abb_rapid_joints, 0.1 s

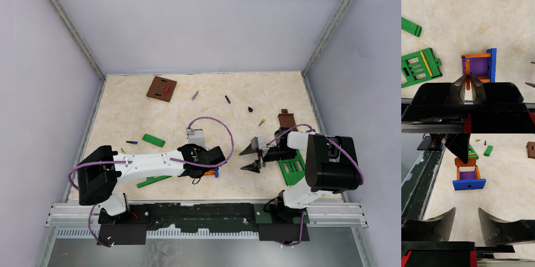R joints -5 92 36 -49 -72 -106, 200 -170 65, 0 96 -29, 100 0 0, 59. L joints -70 98 65 -43 -39 -68, 195 16 78, 64 3 -77, 7 -100 1, 10. Camera -108 -19 862, 48 3 -88, 0 -100 -3
T_ROB_R: MoveAbsJ [-4.8,91.9,36.5,-48.9,-72.1,-106.5], vmax, fine, tool0;
T_ROB_R: g_MoveTo 59.4;
T_ROB_L: MoveAbsJ [-69.6,98.4,64.9,-42.6,-38.5,-68.4], vmax, fine, tool0;
T_ROB_L: g_MoveTo 9.7;

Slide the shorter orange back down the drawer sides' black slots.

T_ROB_R: g_MoveTo 59.7;
T_ROB_L: MoveAbsJ [-70.0,99.4,64.4,-42.8,-41.3,-69.3], vmax, fine, tool0;
T_ROB_L: g_MoveTo 0.0;
